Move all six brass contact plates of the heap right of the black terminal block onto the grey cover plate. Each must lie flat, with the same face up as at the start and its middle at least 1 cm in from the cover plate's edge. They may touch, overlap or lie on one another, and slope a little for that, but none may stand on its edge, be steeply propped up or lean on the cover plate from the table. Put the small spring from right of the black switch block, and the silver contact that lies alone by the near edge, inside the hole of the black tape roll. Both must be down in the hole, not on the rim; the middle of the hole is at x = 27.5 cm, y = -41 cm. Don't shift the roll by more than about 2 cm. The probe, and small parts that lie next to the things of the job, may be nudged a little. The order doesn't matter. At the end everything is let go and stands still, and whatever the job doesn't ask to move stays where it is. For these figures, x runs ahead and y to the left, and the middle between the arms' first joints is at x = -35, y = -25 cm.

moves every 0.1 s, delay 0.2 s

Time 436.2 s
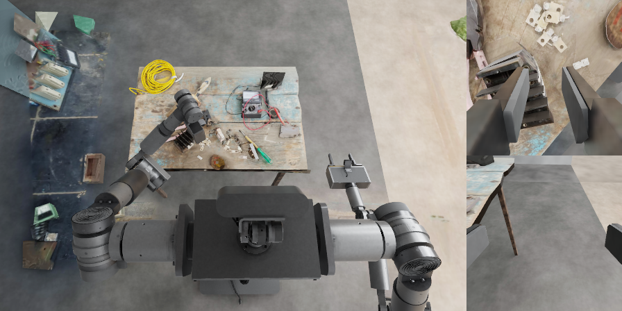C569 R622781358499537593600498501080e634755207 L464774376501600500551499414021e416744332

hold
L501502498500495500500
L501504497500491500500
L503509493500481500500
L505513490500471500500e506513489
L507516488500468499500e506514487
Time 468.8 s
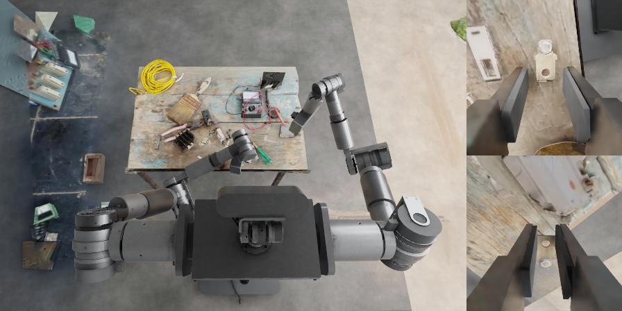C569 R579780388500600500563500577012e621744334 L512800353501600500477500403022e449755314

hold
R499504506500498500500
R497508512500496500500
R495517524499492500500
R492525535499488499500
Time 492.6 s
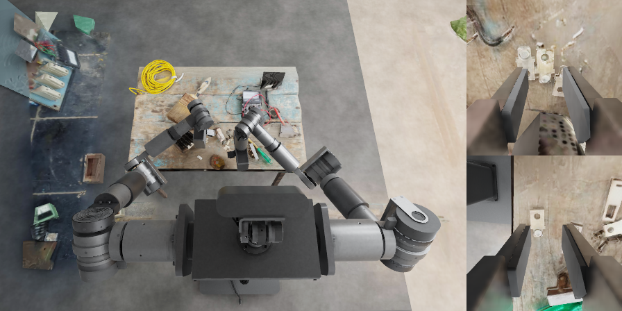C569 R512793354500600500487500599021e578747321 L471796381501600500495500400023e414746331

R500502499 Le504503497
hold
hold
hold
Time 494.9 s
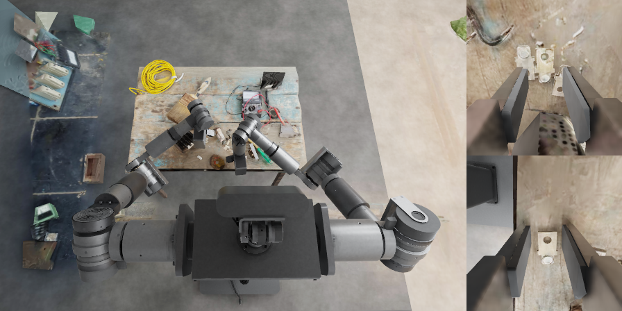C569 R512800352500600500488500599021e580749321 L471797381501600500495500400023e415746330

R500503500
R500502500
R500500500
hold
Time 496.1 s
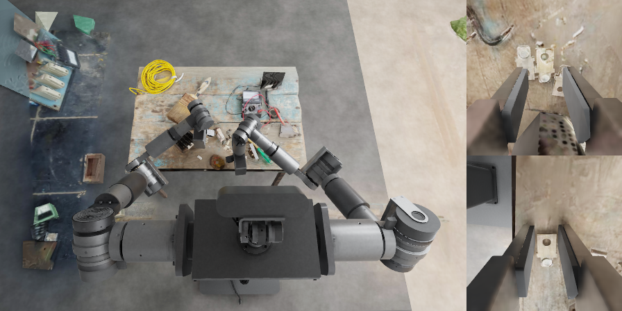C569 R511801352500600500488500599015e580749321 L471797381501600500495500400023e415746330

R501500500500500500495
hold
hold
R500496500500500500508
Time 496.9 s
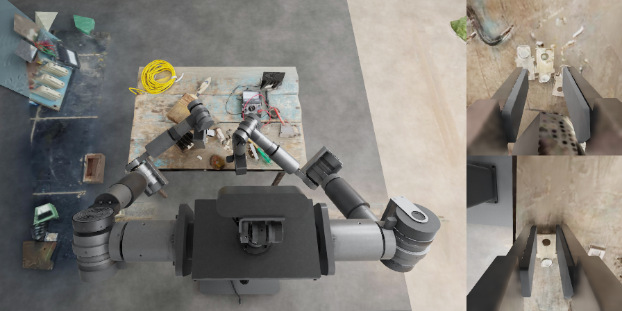C569 R512799352500600500488500599012e580748321 L471797381501600500495500400023e415746330

R499498500
hold
hold
hold
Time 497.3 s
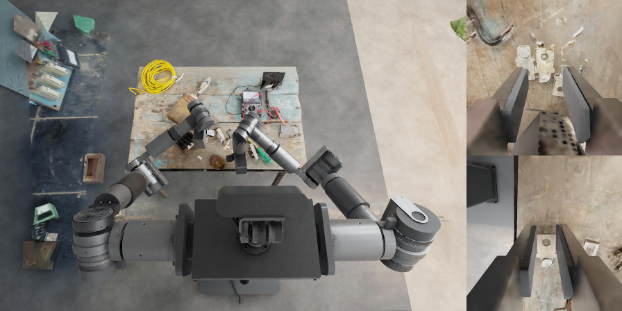C569 R512798352500600500488500599012e580748322 L471797381501600500495500400022e415746330

L499501501500501500477
L499502501500501500477
L499502500
L498502500
L498502500
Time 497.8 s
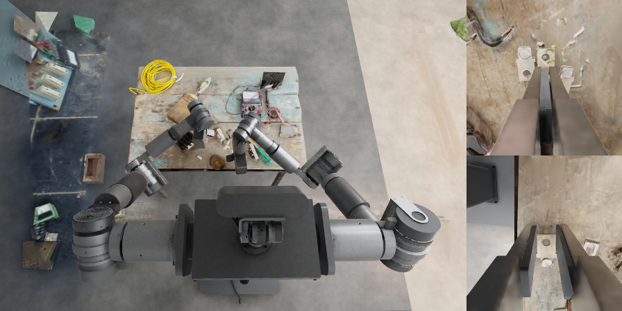C569 R512798352500600500488500599012e580748322 L471797381501600500494500400000e415746330

L499502500
L499502500
L499502500
L499503500
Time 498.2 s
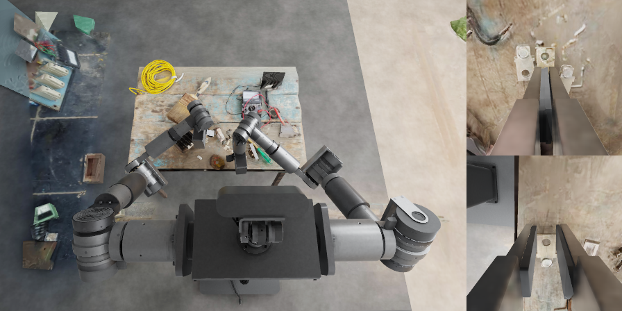C569 R512798352500600500488500599012e580748322 L470798381501600500494500400000e414747330

L500503500e504504496
L500503500e504504496
L501502499
hold
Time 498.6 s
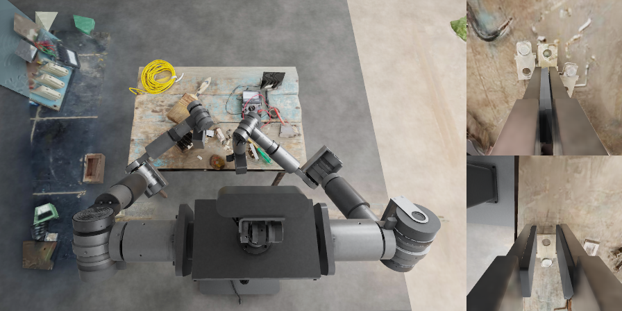C569 R512798352500600500488500599012e580748322 L470799381501600501494501400000e415748329

L500501500
L500502500
L500502500
L500502500
L500502500
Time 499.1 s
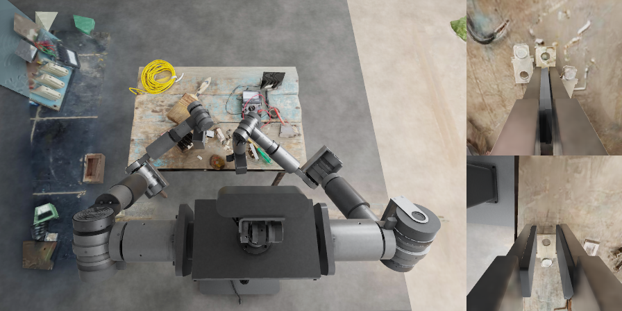C569 R512798352500600500488500599012e580748322 L470799381501600500494500400000e415748328

L500500500
hold
hold
L500499500
L500498499
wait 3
L502501500
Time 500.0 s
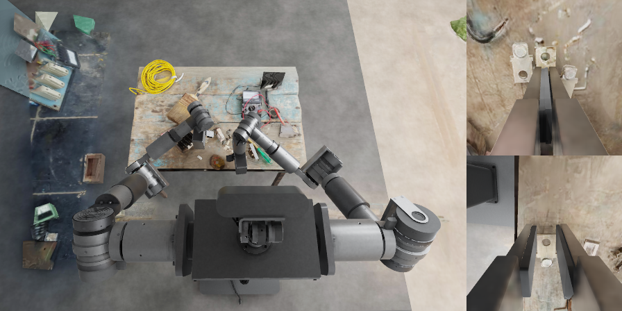C569 R512798352500600500488500599012e580748322 L470800381500600500494500400000e415748328

L505501500
L509501498
L511500498
L510500498
L508500498
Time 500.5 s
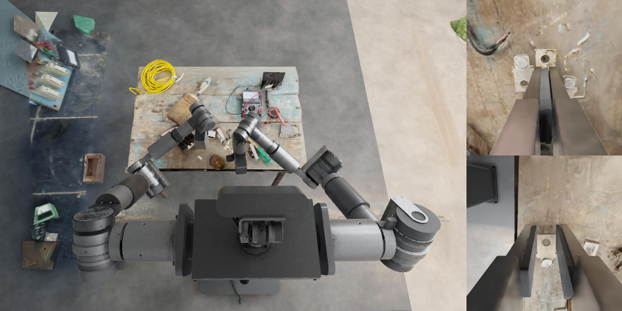C569 R512798352500600500488500599012e580748322 L472800381500600501494501400000e417748329

L504496499
L501492500
L505491500500500500521
L511491501500500500521
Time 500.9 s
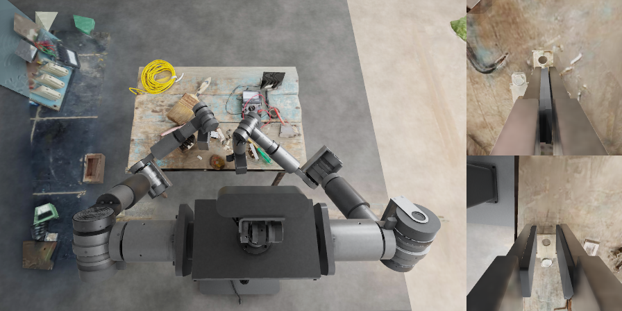C569 R512798352500600500488500599012e580748322 L474799380500600500494500400000e419748329

L510495501500500500508
L507499500
L504500500
hold
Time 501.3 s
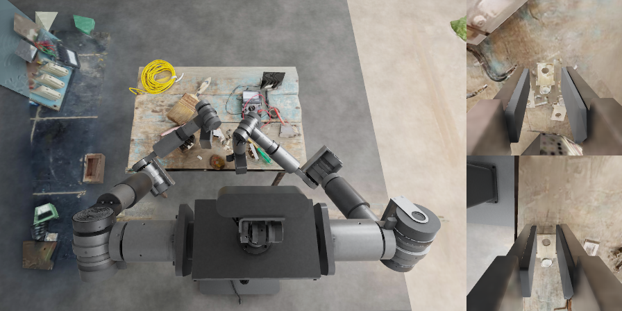C569 R512798352500600500488500599012e580748322 L478796380500600500494500400020e421746330

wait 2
L500501500
L500502500
L500502499
L500502500
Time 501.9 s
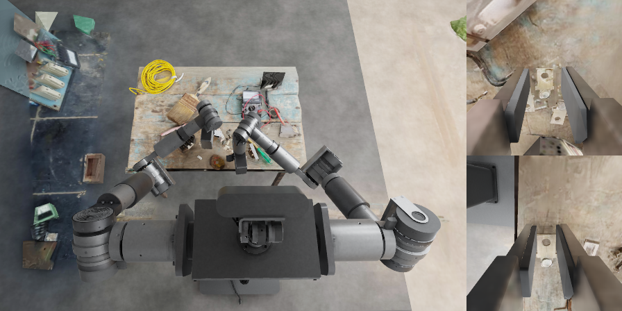C569 R512798352500600500488500599012e580748322 L479797380501600500494500400021e422746330

L500503500500501499500
L500503500
L500503500
hold
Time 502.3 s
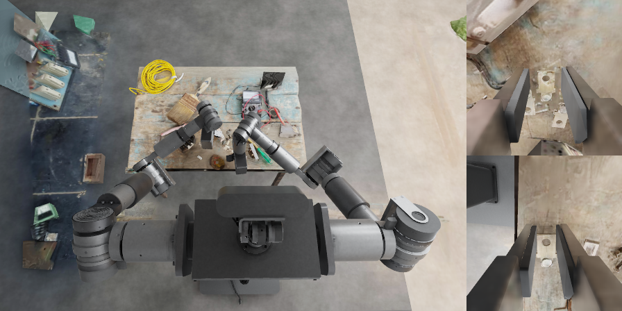C569 R512798352500600500488500599012e580748322 L479797380501600500493500400021e422747330

L500501500
L500502500
L500503500
L499503500
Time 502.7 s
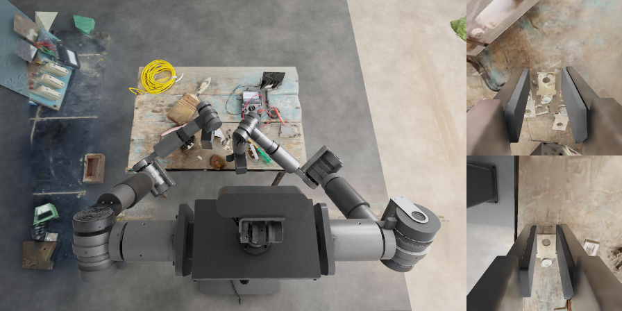C569 R512798352500600500488500599012e580748322 L479798380501600500493500400021e422747330

L500503500
L500503500
L500503499
hold
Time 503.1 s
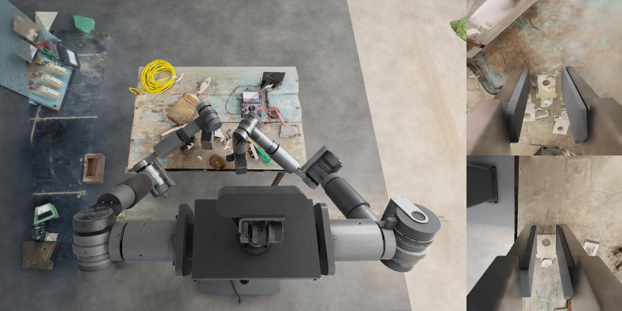C569 R512798352500600500488500599012e580748322 L479799380502600500493500400021e422747330

hold
L500502500
L500502501
L499502500
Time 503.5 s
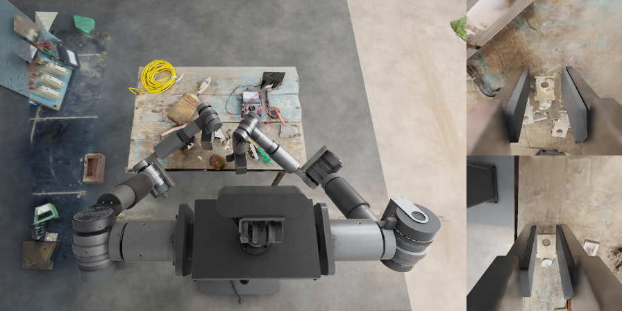C569 R512798352500600500488500599012e580748322 L479800380502600500493500400021e422747329

L500502500
L500503500
L500503500
L500500500
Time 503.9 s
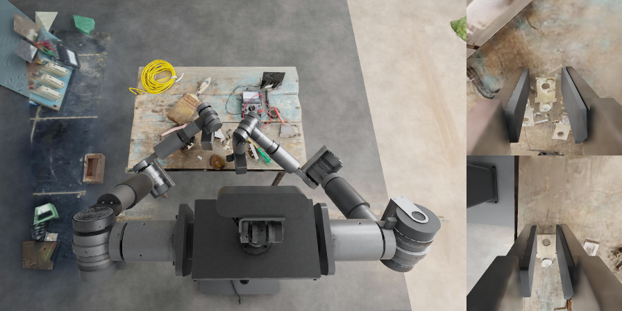C569 R512798352500600500488500599012e580748322 L479800380501600500493500400021e422748329

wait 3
L500501500500500500495
L500502500500500500495
L500501500500500500495
L499501500500500500495
L500501500500500500495
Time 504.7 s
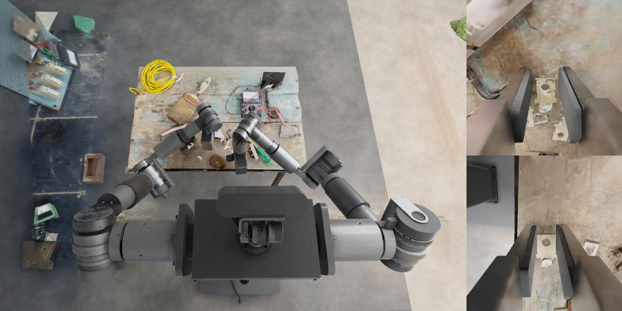C569 R512798352500600500488500599012e580748322 L479800380502600500493500400016e422748329

L500501500500500500495
L500500500500500500495
L499500500500500500495
L500500499500500500508
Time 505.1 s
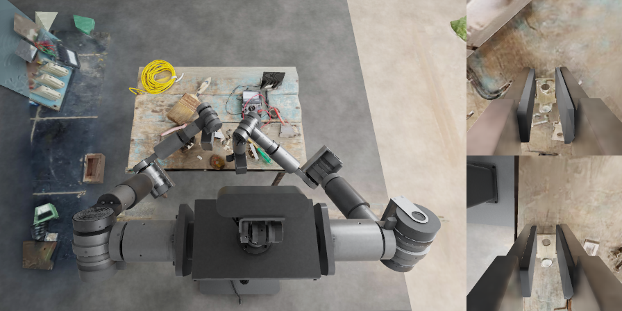C569 R512798352500600500488500599012e580748322 L479800380502600500493500400013e422748329

hold
L500497500
L500493500
L500491500
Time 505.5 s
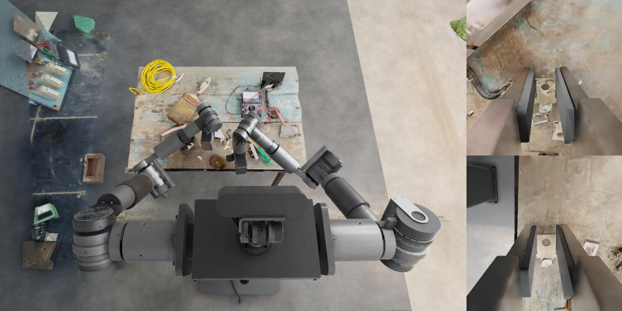C569 R512798352500600500488500599012e580748322 L479800380501600500493500400013e422748329

L500491501
L501495501
hold
hold
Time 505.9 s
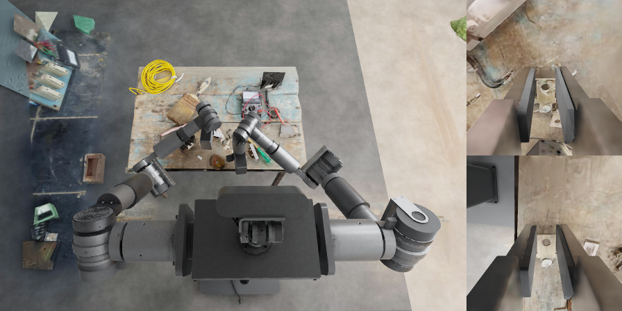C569 R512798352500600500488500599012e580748322 L478798380501600500493500400013e422747330

hold
R502492501
R504485502500501500500
R513476510500506500500 L502494498
R522468516500509500500 L504488497
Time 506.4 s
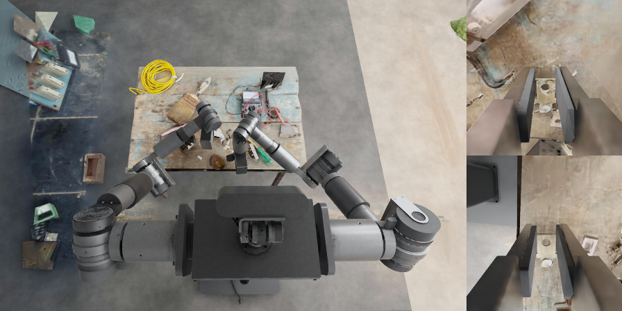C569 R512795352500600500488500599012e580747323 L478797380501600500493500400013e422747330

R537479527500513500500 L516481489
R550493535501517500500 L527476481
R557500537500519500500 L540485472
R558501536500520500500 L549495466
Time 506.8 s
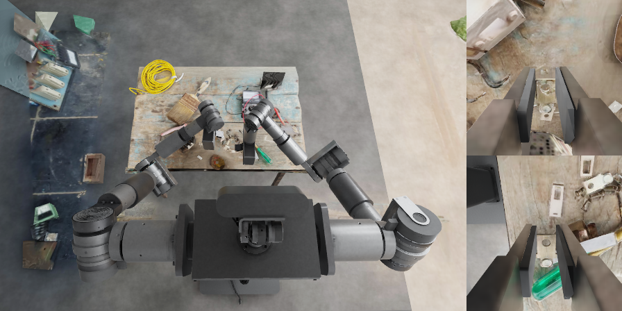C569 R524786360500600500504500600012e586745328 L482791376501600499494500400013e426746330

R558501536500520500500 L552500462
R557501536500519500500 L552500461
R558501536500520499500 L546505466
R558501536500520500500e525498503 L540509470500501501500
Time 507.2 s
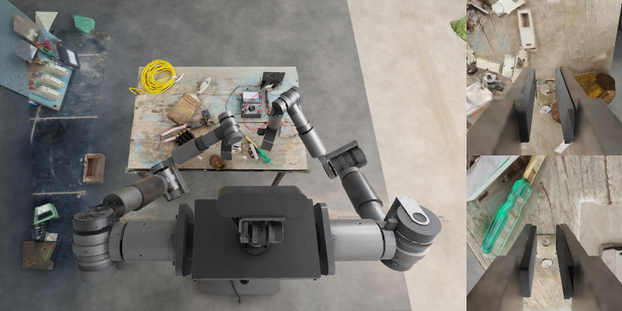C569 R547786375500600500533500594012e601746331 L502788362501600500494500400013e440747326

R553504533500518500500e521499502 L524519481
R546506529500516500500 L512527491
R530518518500510500500 L503523496
R514530508500504500500 L500515498
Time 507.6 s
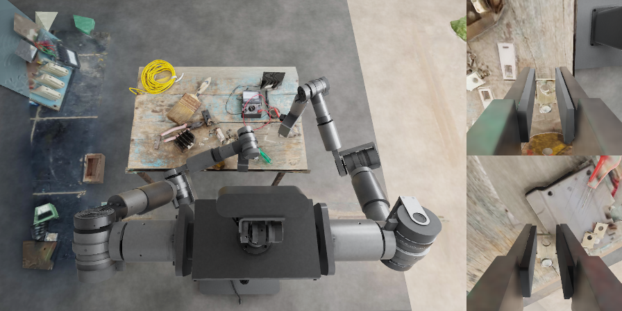C569 R570787390500600500558500582012e611745333 L517794353501600501494501400013e450748321

R505526500 L499508499500500500514
R502518498 L499502499500500500509
R501509499499500500514
R501503499499500500509e495502497
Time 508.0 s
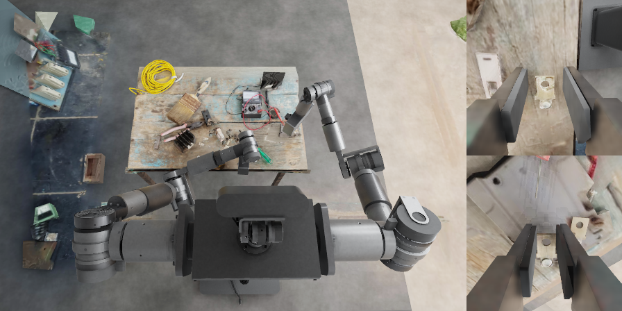C569 R575796394500600500563500577012e615747331 L517800352500600500494500400023e449750320

Re495502498
R498500499
hold
hold
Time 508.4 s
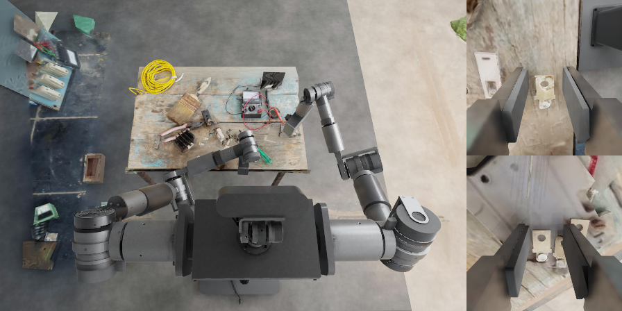C569 R576798395500600500563500577022e614748330 L517800352500600500494500400022e449750320

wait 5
R498493499 L499494501
R496486498 L498488502
R484478490501495500500 L494474506
R474472483501491500500 L489463509
R459482474500488500500 L477471519
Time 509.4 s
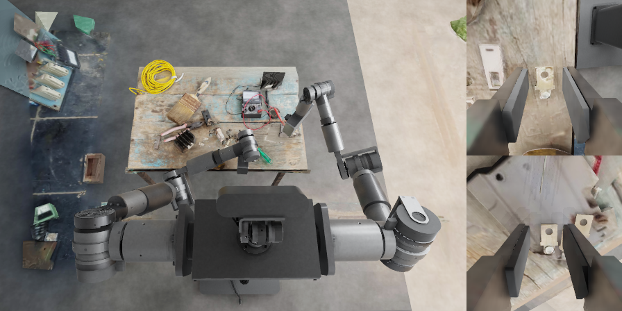C569 R574794393500600499562500578022e612747331 L515796352500600500494500400022e448749321

R448494467500485500500 L465483528
R444499463500483500500 L455493534500498500500
R445500463500483501500e465508486 L451498537
R444500463500483501500e464506485 L448500537
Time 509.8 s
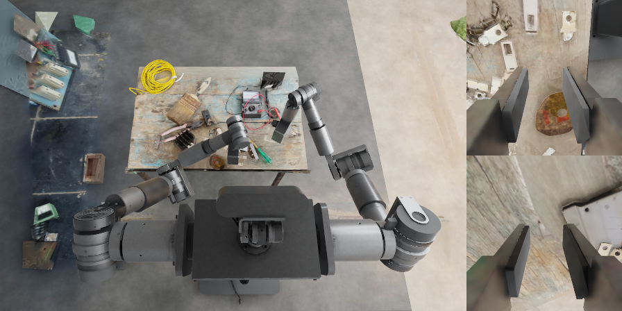C569 R557788381501600500546500589022e604748330 L504786361500600500493500400022e442746326

R443501461500483500500 L448500537500498500500
R444500462500483500500 L450502536
R445500462500483501500 L452503534501497501500e461489512
R456510469500487500500 L465516524e469495506
